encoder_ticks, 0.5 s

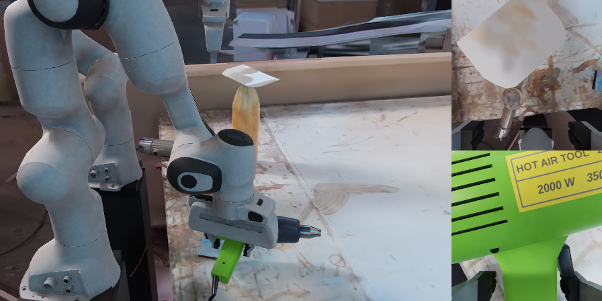R joints -7 -2 5 -167 2 163 -27, 336 -248 107, -2 1 -100, 92 -38 -2, 62. L joints 2 -45 3 -149 3 103 49, 311 266 404, -2 3 -100, -2 -100 -3, 78. Camera 283 -1026 781, 4 88 -48, 100 -5 0
1964,2027,2101,152,2071,3907,1738,62,2074,1541,2080,353,2088,3221,2609,78

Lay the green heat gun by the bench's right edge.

1893,2148,2051,206,2045,3991,1520,21,2074,1541,2080,353,2088,3221,2609,78
